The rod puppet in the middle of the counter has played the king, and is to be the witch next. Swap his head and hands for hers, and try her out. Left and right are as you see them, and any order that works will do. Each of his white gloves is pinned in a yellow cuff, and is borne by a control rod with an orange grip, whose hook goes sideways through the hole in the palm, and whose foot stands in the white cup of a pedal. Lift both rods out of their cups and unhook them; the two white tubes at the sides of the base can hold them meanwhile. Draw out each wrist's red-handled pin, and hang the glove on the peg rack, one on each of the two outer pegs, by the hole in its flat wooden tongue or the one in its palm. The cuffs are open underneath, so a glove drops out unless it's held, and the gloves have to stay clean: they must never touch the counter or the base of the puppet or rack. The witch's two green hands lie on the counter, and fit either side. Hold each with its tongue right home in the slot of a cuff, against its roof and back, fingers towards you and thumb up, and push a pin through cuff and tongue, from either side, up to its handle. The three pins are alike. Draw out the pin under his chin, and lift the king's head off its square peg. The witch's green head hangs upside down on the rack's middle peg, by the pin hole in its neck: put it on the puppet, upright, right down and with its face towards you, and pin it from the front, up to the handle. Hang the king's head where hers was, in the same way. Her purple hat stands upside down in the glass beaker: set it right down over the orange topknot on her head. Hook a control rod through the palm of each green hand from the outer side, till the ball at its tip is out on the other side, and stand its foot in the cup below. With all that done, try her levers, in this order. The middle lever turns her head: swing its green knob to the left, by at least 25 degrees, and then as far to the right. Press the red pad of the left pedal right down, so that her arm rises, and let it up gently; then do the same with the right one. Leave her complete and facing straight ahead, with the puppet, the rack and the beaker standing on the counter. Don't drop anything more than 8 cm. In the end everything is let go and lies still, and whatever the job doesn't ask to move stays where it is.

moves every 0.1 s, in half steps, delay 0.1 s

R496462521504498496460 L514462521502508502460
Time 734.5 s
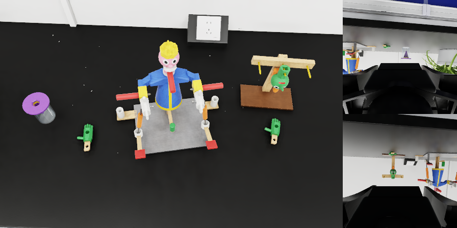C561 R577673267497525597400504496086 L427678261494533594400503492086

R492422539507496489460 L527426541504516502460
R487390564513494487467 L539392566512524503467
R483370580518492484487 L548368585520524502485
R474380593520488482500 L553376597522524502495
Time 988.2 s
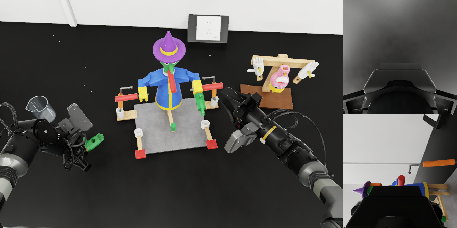C561 R541660358435495576497600504029 L445695328519596520431499572016

L519506488505536489490
L519502490503526490490
L519500492503520490490
L519510492499512490490
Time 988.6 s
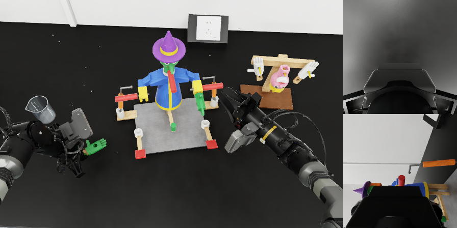C561 R541660358435495576497600504029 L445696327524595519446497584016

L517520492497506490490
L517518494497502492490
L515524494497500490490
L515526494495498490490
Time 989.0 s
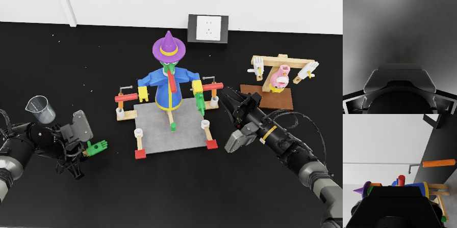C561 R541660358435495576497600504029 L445697327525595519449496586016

L517528494495498490490
L517522494495498490490
L517520492495500490490
L517520492495500492490
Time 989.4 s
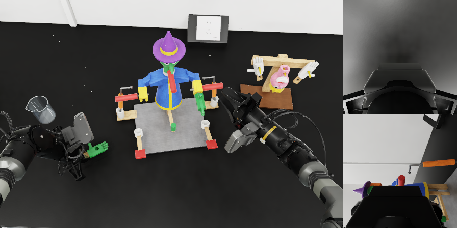C561 R541660358435495576497600504029 L445700327526595520449496586016

L517524492495500492490
L517524494495498490490
L517520492493500491490
L517512492493500491490
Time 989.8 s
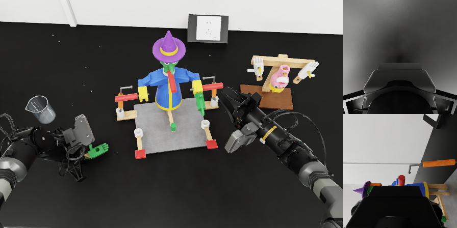C561 R541660358435495576497600504029 L445702327525595520449496586016

L517508492495500492490
L517506492495500492490
L517506492495500490490
L517506492495500490490
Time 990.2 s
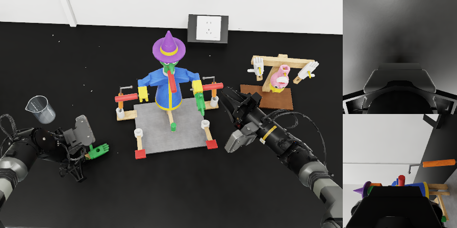C561 R541660358435495576497600504029 L445703327526595520449496586016

L515504492495500492490
L509504493496500496490
L505504493
L503502494
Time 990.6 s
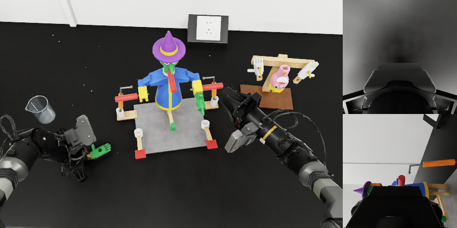C561 R541660358435495576497600504029 L447704327528594519448498586016

L504502496
L502500496
hold
hold
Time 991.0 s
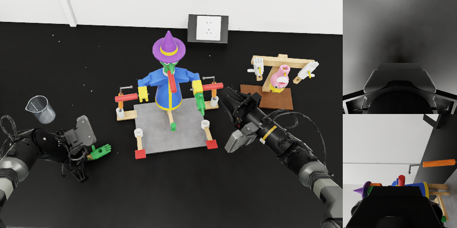C561 R541660358435495576497600504029 L447704327528594519448499586016

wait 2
L502498500500500500515
L502498500500500500515
L500500500500500500511
hold
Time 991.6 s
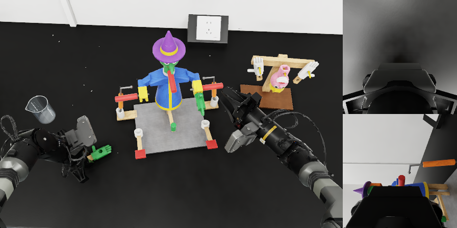C561 R541660358435495576497600504029 L447704326529594518449499586028

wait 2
L494478497
L485458492
L479440488
L473430491
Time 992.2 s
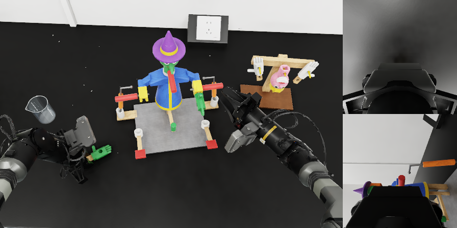C561 R541660358435495576497600504029 L447701325529594517449500586029

L478448498
L486470502
L490488505
L492494505
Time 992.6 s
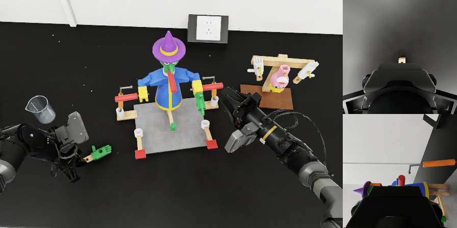C561 R541660358435495576497600504029 L445694324529594517449500586029

L493494507
L493494507
L492494505
L496496504
hold
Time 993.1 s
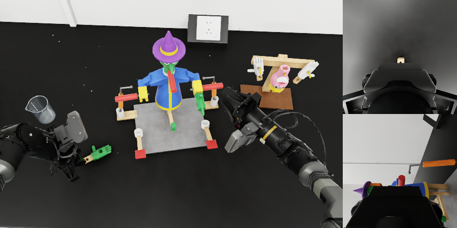C561 R541660358435495576497600504030 L444694324529594518449499586029

hold
hold
hold
L500514502503496494507
L501528506505490487507
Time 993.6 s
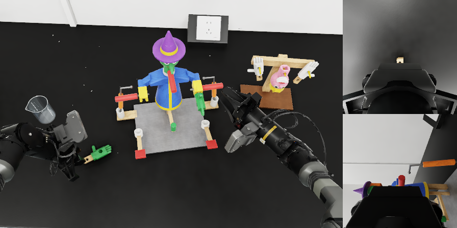C561 R541660358435495576497600504030 L444694324529594518449499586030

L500526504505492489500
L505528510505494493500
L507532511504496496500
L509534509
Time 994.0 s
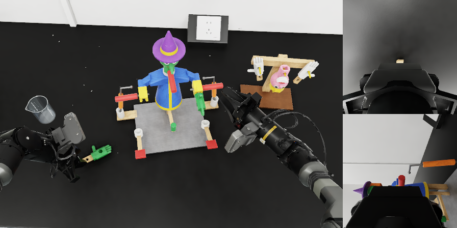C561 R541660358435495576497600504030 L444696325532592521445500583035

L509530505
L510528503
L513526505
L513528505
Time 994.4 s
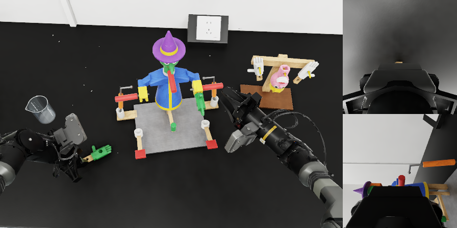C561 R541660358435495576497600504030 L444699326533592522444500583035

L515530504
L513530505
L510524503
L508518499
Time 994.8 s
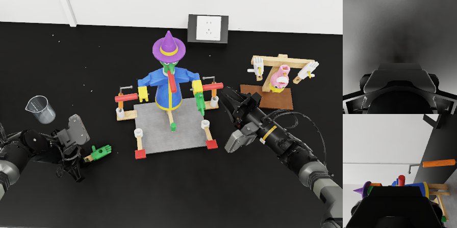C561 R541660358435495576497600504030 L445702327533592522444500583035

L508514499
L508512499
L508512499
L508512499
L506510499
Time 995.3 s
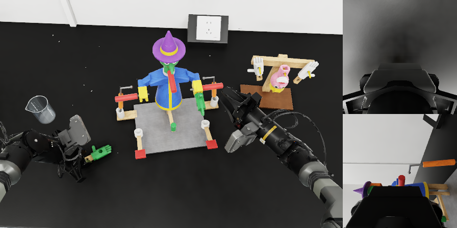C561 R541660358435495576497600504030 L446703327533592522444500583035

L502508500
L500504500
hold
hold
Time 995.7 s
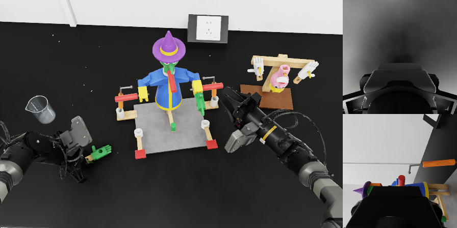C561 R541660358435495576497600504030 L446704326533592522444501583035

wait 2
L498500500498500498500
L496500502498502498500
L496498502498502498465
L496496504498502498465
L498496500498500498479
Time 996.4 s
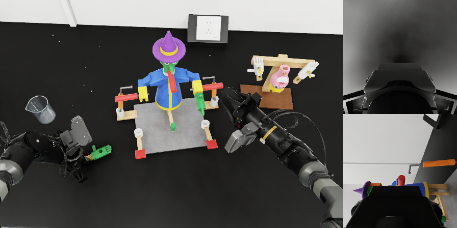C561 R541660358435495576497600504030 L446704327533592522445501583018

L498496498498500498484
L498496498498500498484
L498496498498500498485
R511500507489508509515 L498478498
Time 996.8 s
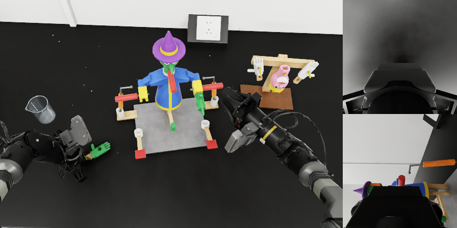C561 R541660358435495576497600504030 L446704327534592521445501583016

R524500515480516518515 L500462500
R534502520473522525508 L500448500
R536504520469526528500 L498438500
R532506517471524527500 L507424493504504504490
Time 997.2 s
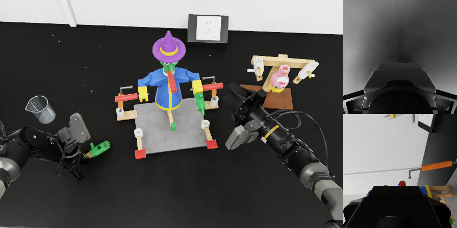C561 R545660360444497583485599493044 L446699327535592520445503584016

R525506511473520525500 L518416484507510507490
R515504508478516523500 L524418481509514509490
R513504505477516525500 L543434473513524511490
R512506503475518527500 L557452468515532512490
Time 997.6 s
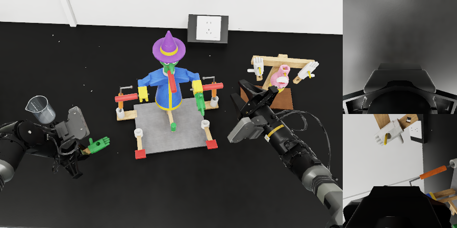C561 R551660362454502589472595484044 L449688325533592521450499587016

R512506501471518531500 L566470463518538514490
R512508499471518533500 L568486458518540516490
R508508497471518533500 L564494461520540516490
R505508493473516533500 L559496465524540515490
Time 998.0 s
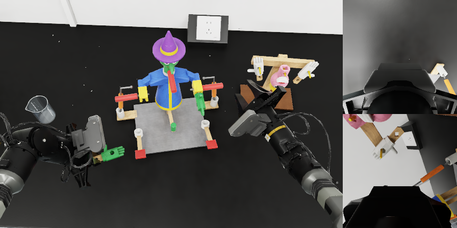C561 R555661363465508593453585475044 L460683318532593520470490595016

R501508490473516533500 L557496468526540515490
R499508488474516535500 L555494468526540515490
R494508487474514535500 L547492471524536513490
R492508485476514535500 L539492474523532512490
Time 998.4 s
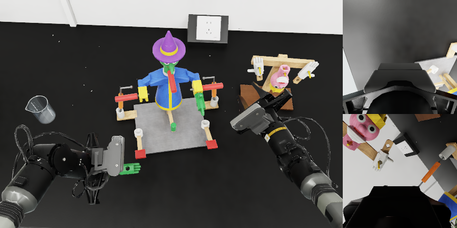C561 R557662361475516595433568471044 L470682310531593521494479598016

R488508483476514535500 L528492483519524508490
R486508483476514535500 L519494490517518506490
R484508482476512535500 L510496501513508505490
R484508480478512535500 L503498508511504505490
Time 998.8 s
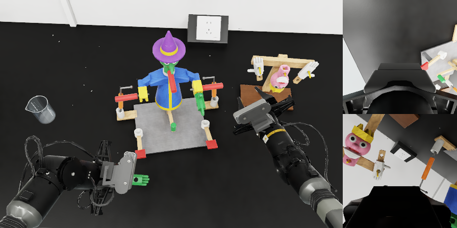C561 R558663359482525595417547472044 L474681305531592523509473596016

R481510478478512535500 L501500512508500503490
R479510476478510535500 L499502512506500501490
R475510475478510535500 L501500512506498501490
R473510475477510533500 L499500512506498501490
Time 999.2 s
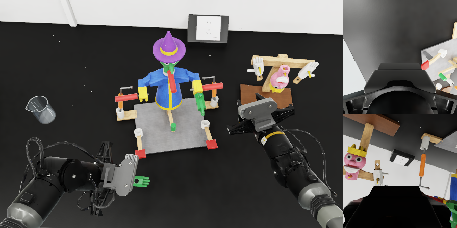C561 R557664355486534593405523477044 L475681305530592524510472595016

R473512477479508530500 L499502510506498501490
R476512479483506526500 L501502506
R478510482486504520500
R478510484488502515500
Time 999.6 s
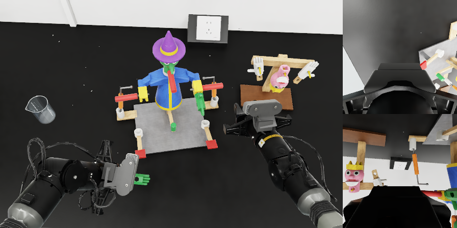C561 R555665351486541590401500485044 L475681306530592526510470595016

R476510485487502513500
R476510485487502513500
R476510485489500511500
R481510490492498505500
